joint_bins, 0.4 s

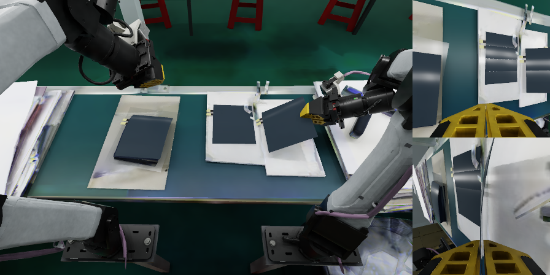R joints -31 115 76 -74 -53 -35, 319 -267 94, 22 81 -55, -1 -56 -83, 3. L joints -10 75 76 -60 20 -22, 297 118 239, 40 -43 -81, 1 -88 47, 0. Camera -84 -1 553, 58 2 -82, 2 -100 -1

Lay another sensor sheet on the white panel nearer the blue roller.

132 118 117 152 146 144 87 128 128 128 128 128 128 0
